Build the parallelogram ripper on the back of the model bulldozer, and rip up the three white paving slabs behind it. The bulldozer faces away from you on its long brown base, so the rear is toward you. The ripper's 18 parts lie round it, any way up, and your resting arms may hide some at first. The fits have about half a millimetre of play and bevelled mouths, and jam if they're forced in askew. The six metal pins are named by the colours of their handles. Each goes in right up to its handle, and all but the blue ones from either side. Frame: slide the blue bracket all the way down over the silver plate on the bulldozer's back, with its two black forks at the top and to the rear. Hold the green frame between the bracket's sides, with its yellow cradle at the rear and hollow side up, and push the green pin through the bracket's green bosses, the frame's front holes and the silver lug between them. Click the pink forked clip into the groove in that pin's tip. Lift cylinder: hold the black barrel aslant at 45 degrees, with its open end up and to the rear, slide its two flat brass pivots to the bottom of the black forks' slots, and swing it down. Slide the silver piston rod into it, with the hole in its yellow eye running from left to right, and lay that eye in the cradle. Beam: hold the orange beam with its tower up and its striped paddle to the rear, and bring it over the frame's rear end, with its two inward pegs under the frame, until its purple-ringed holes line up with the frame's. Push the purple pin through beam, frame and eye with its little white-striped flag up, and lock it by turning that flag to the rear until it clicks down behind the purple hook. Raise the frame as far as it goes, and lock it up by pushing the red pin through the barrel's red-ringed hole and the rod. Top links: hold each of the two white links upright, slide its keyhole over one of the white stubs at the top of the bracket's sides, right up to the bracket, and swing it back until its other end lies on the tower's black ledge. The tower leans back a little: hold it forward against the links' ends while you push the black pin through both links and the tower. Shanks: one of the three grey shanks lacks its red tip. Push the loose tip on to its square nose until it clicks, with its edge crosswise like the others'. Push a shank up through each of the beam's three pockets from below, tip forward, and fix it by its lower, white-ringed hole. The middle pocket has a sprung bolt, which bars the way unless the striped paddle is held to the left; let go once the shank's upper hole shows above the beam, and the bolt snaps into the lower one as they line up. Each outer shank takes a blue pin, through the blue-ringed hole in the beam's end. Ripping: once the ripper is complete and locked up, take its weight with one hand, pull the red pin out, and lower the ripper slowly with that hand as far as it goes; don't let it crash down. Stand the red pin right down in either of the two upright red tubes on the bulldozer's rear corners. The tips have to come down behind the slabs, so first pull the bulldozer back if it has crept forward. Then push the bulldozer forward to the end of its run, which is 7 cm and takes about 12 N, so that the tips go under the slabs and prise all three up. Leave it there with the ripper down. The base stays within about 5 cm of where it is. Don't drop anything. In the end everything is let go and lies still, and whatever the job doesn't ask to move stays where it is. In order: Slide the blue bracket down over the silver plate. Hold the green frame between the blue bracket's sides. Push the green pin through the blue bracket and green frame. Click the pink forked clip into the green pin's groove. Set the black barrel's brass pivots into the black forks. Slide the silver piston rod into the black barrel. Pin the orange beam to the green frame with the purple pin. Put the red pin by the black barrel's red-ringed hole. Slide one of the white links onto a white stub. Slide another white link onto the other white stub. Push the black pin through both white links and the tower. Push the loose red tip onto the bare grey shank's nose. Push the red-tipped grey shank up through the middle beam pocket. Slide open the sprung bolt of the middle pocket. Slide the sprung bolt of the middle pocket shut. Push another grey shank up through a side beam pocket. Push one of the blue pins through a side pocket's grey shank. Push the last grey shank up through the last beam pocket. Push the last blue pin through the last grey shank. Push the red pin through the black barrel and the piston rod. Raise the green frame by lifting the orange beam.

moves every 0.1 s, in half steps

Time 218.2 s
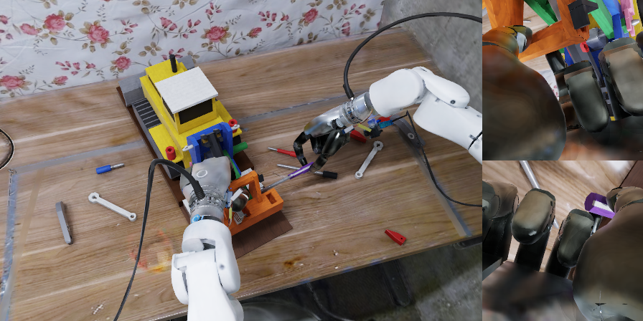C555 R536696382450564441542459419013e618628315 L497675359534585541443484581018e453665232

R479496485
R483498486
R485500489
R483500488
R483500488
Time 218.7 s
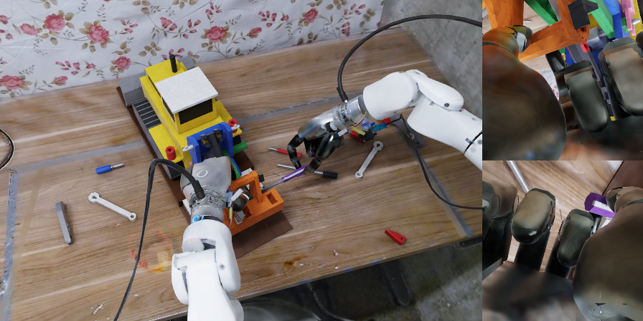C555 R532696380450564441542459419013e618629315 L497675359534585541443484581018e453665232

R483500488
R483500488
R483500488
R485500489
R485500489
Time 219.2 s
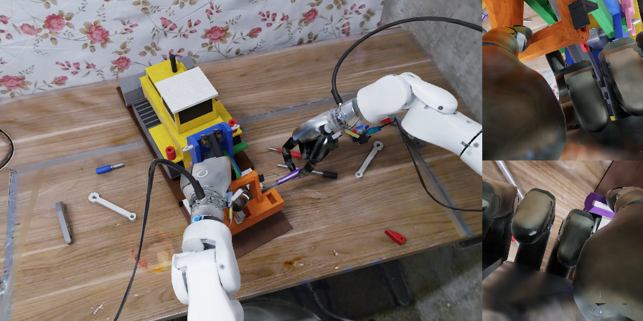C555 R529696378450564441542459419013e618630314 L497675359534585541443484581018e453665232

R483500488
R483500488
R483500488
R483500488
R483500488
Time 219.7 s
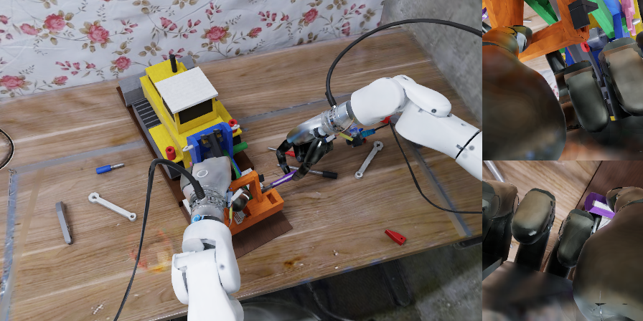C555 R526696377450564441542459419013e617631314 L497675359534585541443484581018e453665232

R483500488
R483500488
R485500489
R485500489
R483502488
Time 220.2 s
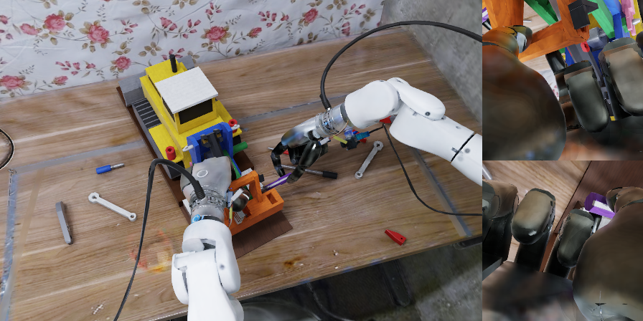C555 R523696375450564441542459419013e617631314 L497675359534585541443484581018e453665232

R483502488
R483500488
R483500488
R483500488
R479500485
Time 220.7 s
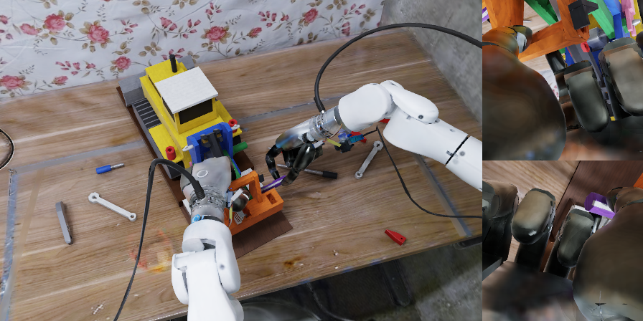C555 R520696373450564441542459419012e616632314 L497675359534585541443484581018e453665232

R483500488
R483500488
R486500490
R485500489
R486500490
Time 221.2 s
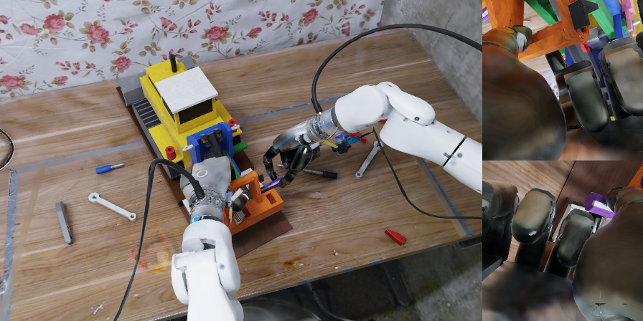C555 R518696372450564442542459419012e615633314 L497675359534585541443484581018e453665232

R500500500500500500490
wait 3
R497498497
R495498494499498502490
R492496493
R490496491
R486496490
R483498488
R486498491
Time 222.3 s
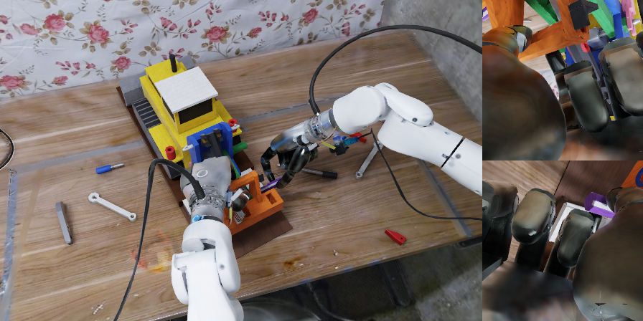C555 R517696371450564441542459419012e615633314 L497675359534585541443484581018e453665232

R493498496
R495498496
R495498496
R497498497
R497498497
R497498497
R497498497
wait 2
R493500496
R489500495
R491500495514500509490
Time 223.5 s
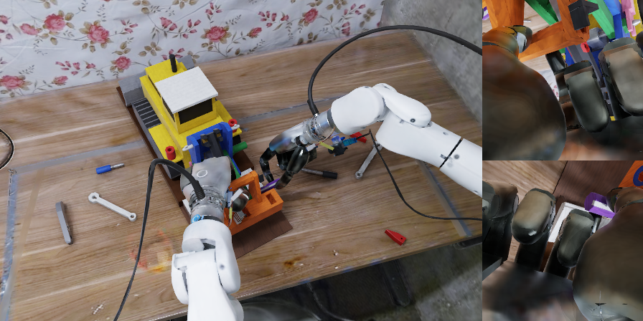C555 R516696371450565443542460418012e616633313 L497675359533585541443484581018e453665232

R491498495528500517490
R495500490535498521490
R497502489533498521490
R498502487533498521490
R498502487533498521490
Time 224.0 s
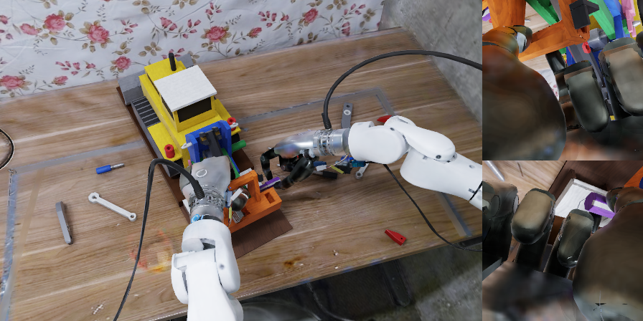C555 R516696372439570463546493411012e626633302 L496675359533585541443484580018e453665232

R498502485533498521490
R498502485533498521490
R498504485533498521490
R498504485531498520490
R500504485531498520490
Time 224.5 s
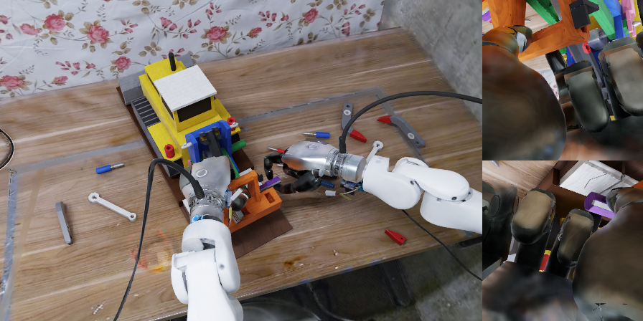C555 R516696372427566485544529415012e632634292 L496675359533585541443484581018e453665232

R500504487531498520490
R500506487531498520490
R500508487531498520490
R500508487531498520490
R499510489531498520490
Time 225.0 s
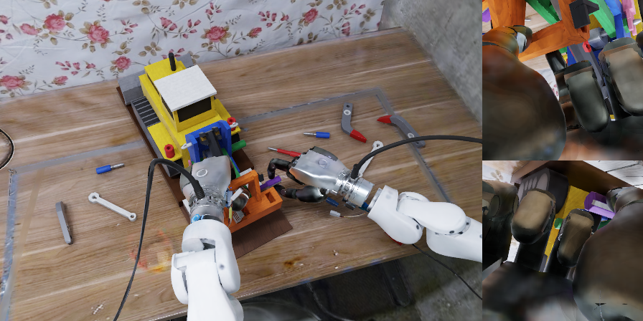C555 R516695372416555504537561429012e631640286 L497675359534585541443484581018e453665232

R499510489531498520490
R499510491530498520490
R498510493530498520490
R496510492532498518490
R496510492518500510490
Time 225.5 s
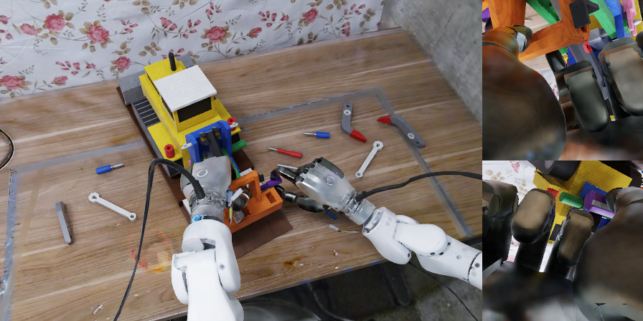C555 R517696371409538516525583450012e623648285 L497675359534585541443484581018e453665232

R495510494
R497506495
R497506495
R498506493
R498504493
R497504495
R497504495
R499502496500498500514
R499502497500500500511
R500504500500500500523
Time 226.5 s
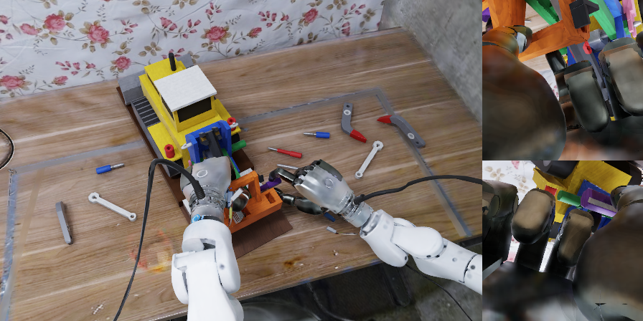C555 R516696370408536516524584451021e622649285 L497675359534585541443484581018e453665232

R505506506500500500516
R506506506501500498508
R506508502e497508491
R506506502e497508491
R506506502
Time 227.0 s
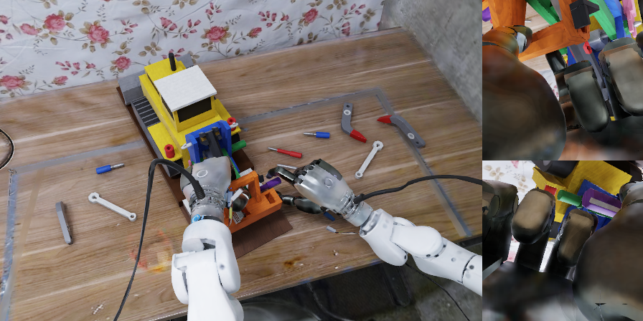C555 R516696371408536516524584451032e621650284 L497675359534585541443484581018e453665232

R506506502
R506506502
R505504504
R503502503
hold
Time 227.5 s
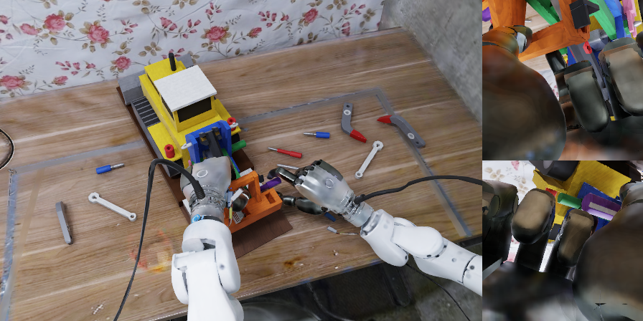C555 R516697371408537516525583451032e621650284 L497675359534585541443484581018e453665232

hold
hold
hold
R523492501494504500500
R548484500490506499500
R545490510481510494500
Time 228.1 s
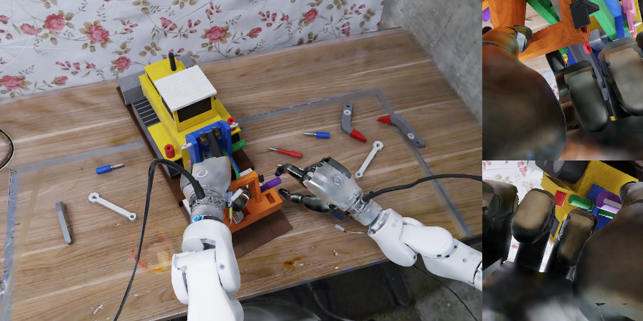C555 R522695372409538517523580445032e625648282 L497675359534585541443484581018e453665233

R531500520471516491500
R518500524469518492500 L501482498
R512500523468518494500 L501462496498500499490
R509502526468518494500e510496482 L502448501497500497490
R508502528468518494500 L501446504
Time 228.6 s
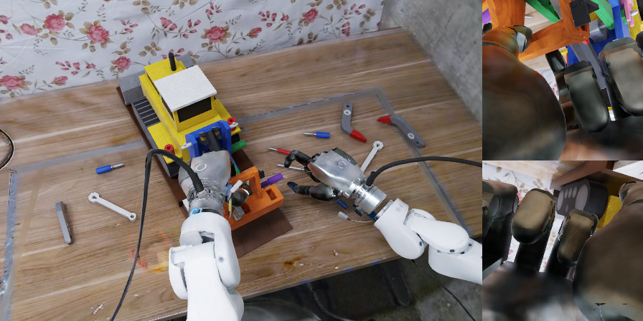C555 R526698379415550518517558420032e630644278 L497669359534586539443486581018e453665236

R508498530468518494500 L500446508499500497490
R505498531468518494500 L496444511497500497490
R505496533468518494500 L495446515
R504494535468520494500 L493448517499500497490
R503490537470520495500 L493458515
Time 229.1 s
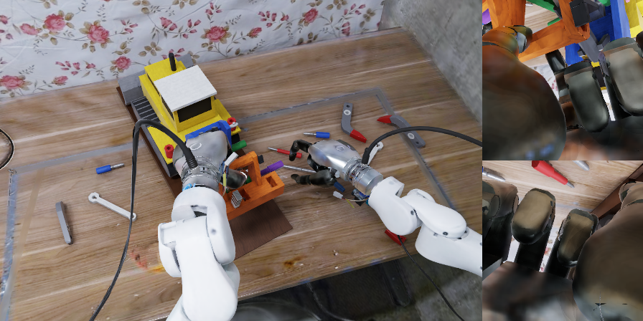C555 R530701386422561515505529405032e629645279 L496659361535586536443490581018e454663245

R501490536470518495500 L493464515
R503490539470518495500 L497478510
R502490540470518495500 L498488506
R494488525484512499500 L499494504
R492486525488510498500 L499496502
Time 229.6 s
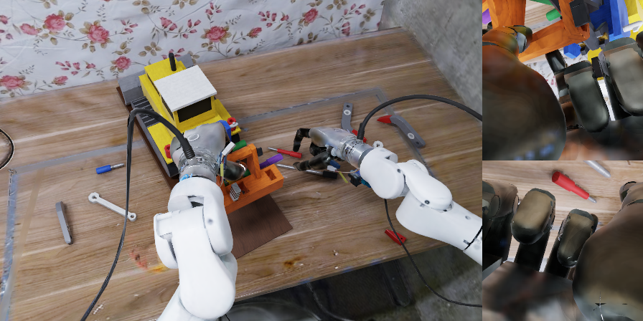C555 R532702393427568510491506401032e623647287 L495655362536586536443489581018e454663248

R498498520480510496500 L499496502
R499496525480510496500 L499496502
R498492520492508500500 L499496502
R497494516492506500500
R500502513488506498500
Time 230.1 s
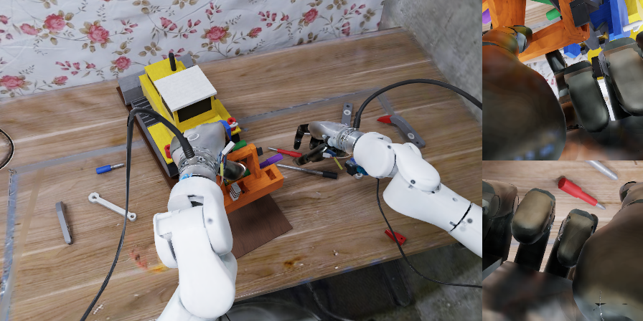C555 R532703397430571506485493401032e619647294 L495655362536586536443490581018e454662248

R500498519486508498500
R500498519486510498500
R499498516488508498500
R497496510494504498500
R496496505
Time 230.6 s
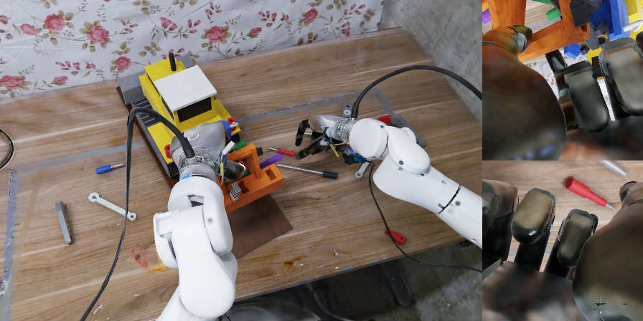C555 R533703400431572504479484404032e615646300 L495655362536586536443490581018e454662248

hold
hold
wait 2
R515522511500498500500
R528544523
R530536520
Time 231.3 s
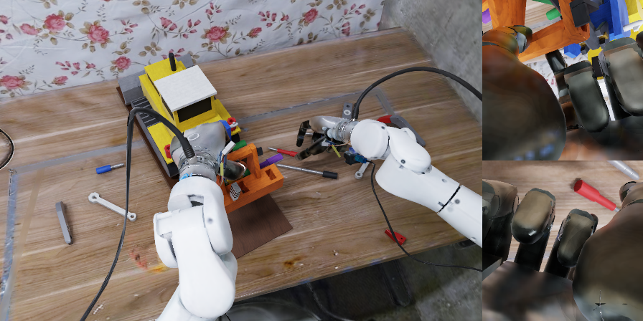C555 R535707402431573503480484403032e615646300 L495655362536586536443490581018e454662248

R526532516500498500500
R519530519
R528536519
R517520512
R500514508
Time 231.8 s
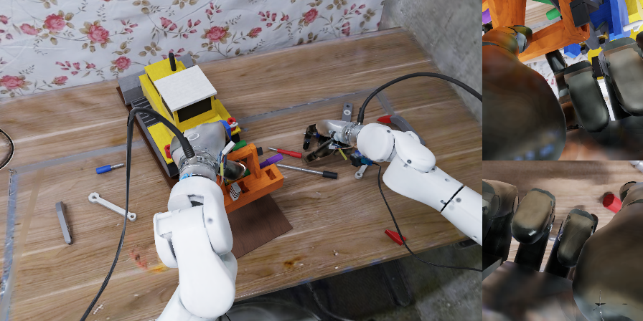C555 R540714405431573502481484403032e615646300 L495655362536586536443490581018e454662248

R489514507
R488516505
R487514502
R487510502
R485508500
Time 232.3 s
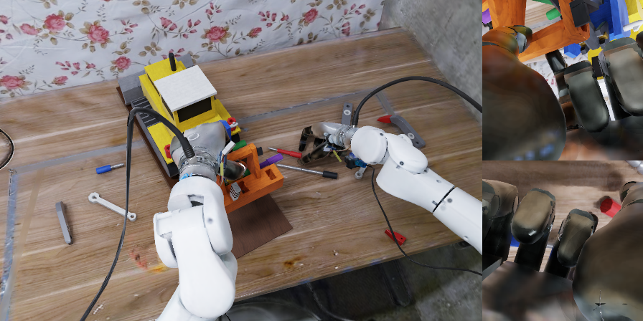C555 R537717406431573502481485403032e612647301 L495655362536586536443490581018e454662248

R485508500
R490508499
R492508498500498500487
R492510498500498500487
R493510496498498499491
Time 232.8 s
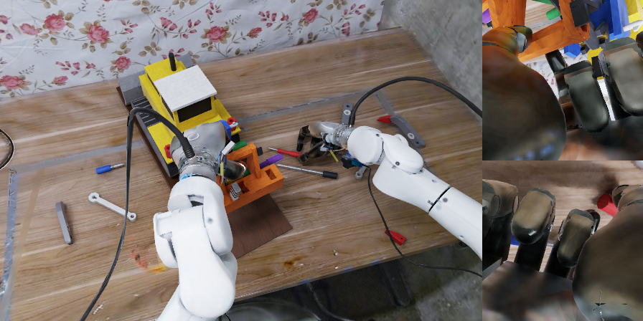C555 R536718407431573503481486403021e611648301 L495655362536586536443490581018e454662248

R495508494
R495506494497498501481
R496506492497498501482
R499504496500500500492
R501504496500500500492
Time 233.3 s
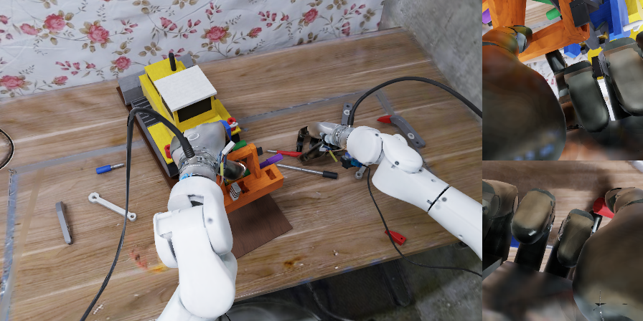C555 R535718407431572502482485403011e611648302 L495655362536586536443490581018e454662248

R499504496500500500492
R499504497
R501504498
R501504498
R501504498
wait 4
R501478498
R501452498
R501430504
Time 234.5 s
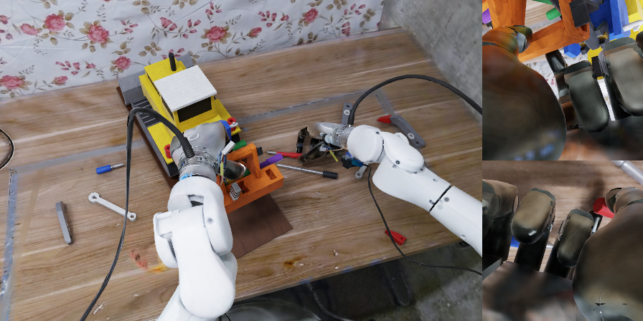C555 R535715405431573500482483403011e612647301 L495655362536586536443490581018e454662248

R502420513
R500444513
R500468513
R501486509
R502488507
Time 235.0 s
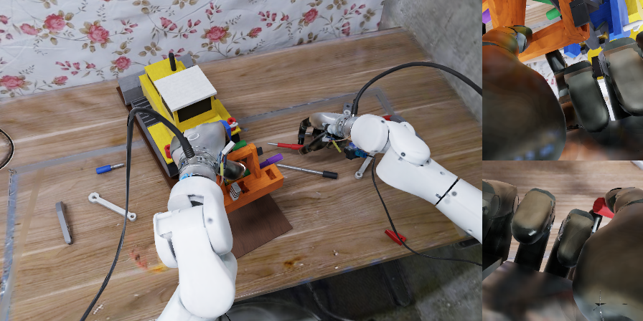C555 R535708406431573501482484403011e614645302 L495655362536586536443490581018e454662248

R502488507
R500490506
R501494504
R499496504
hold
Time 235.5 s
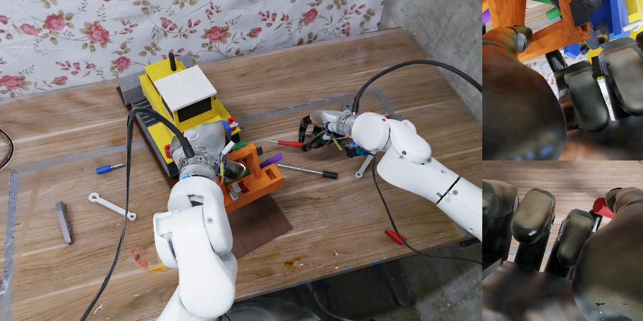C555 R535706406431572502482485403011e614645302 L495655362536586536443490581018e454662248

hold
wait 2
R498458514515494500492
R494416527530488499492
R491398531536484499492
R489410522534482498492
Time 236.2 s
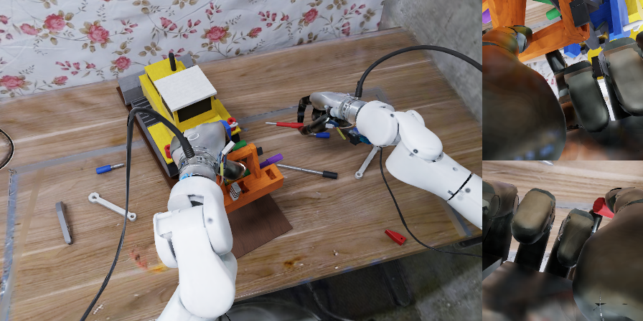C555 R533691412431571510490504401011e618642302 L495655362536586536443490581018e454662248

R486422512534480500492
R483428507534478500492
R482438499532478499492
R479442494532478499492
R476450484529476501492
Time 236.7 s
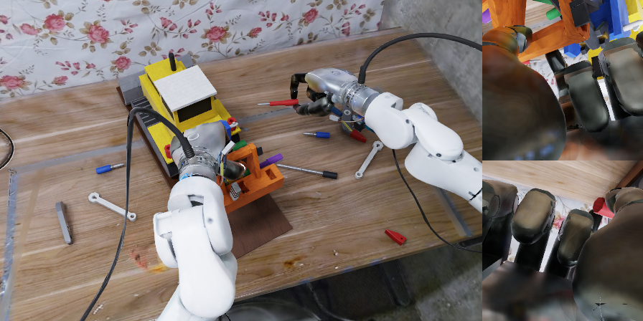C555 R528673413428567517508533406011e624638299 L495655362536586536443490581018e454662248

R474454477529476501492
R473464466527474502492
R469470457526472504492
R472482449524472503492
R475492444522472503492
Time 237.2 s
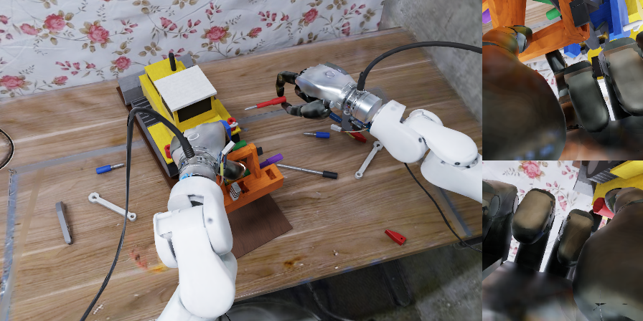C555 R519663403421560515528556422010e629635296 L495655362536586536443490581018e454662248

R476506436520470502492
R479516439518474503492
R488522452510482501492
R491526462504486501492
R494522467504488501492
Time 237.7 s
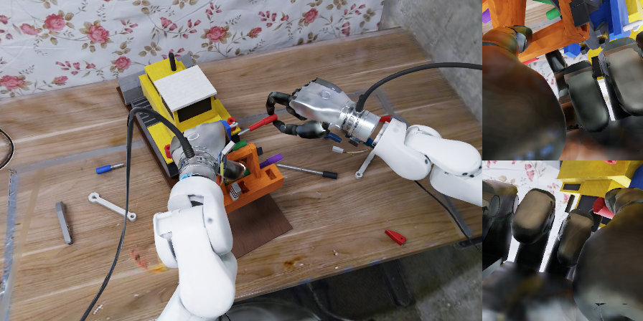C555 R514664391417556507539566436010e630634295 L495655362536586536443490581018e454662248

R495524469504490501492
R496520474504490501492
R498520480502492501492
R498516485500494500492
R498512487502496501492
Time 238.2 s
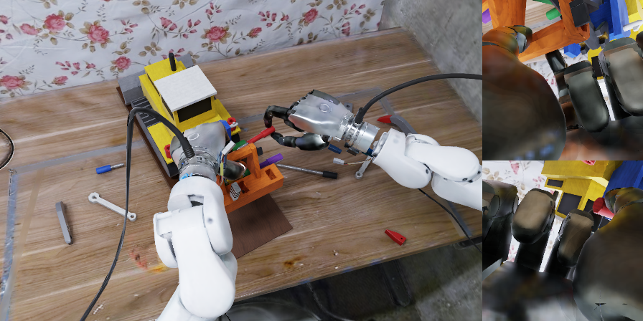C555 R513667386416555504542568441010e630635294 L495655362536586536443490581018e454662248

R496510484502496501492
R496512484500494500492
R496514484
R500510494
R499506496
